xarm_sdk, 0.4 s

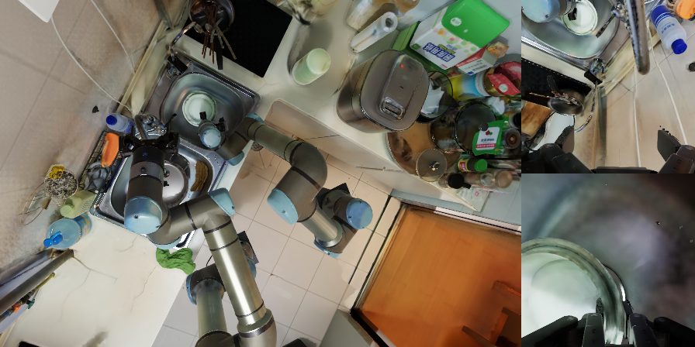R 590 142 64, 25 -4 -97, -95 16 -26, 21. L 594 307 648, 65 -23 -72, 33 95 -1, 87. Camera 478 213 1555, -14 -15 -98, -39 -90 19
right.set_servo_cartesian([589.5, 141.8, 64.5, -165.0, 0.1, -99.6])
right.set_gripper_position(200)
left.set_servo_cartesian([593.6, 306.5, 648.4, -179.1, 43.7, 161.6])
left.set_gripper_position(846)

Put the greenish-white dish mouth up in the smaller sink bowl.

right.set_servo_cartesian([589.5, 141.6, 57.2, -165.1, 0.0, -99.6])
right.set_gripper_position(2)
left.set_servo_cartesian([593.5, 306.5, 648.3, -179.1, 43.6, 161.6])
left.set_gripper_position(850)
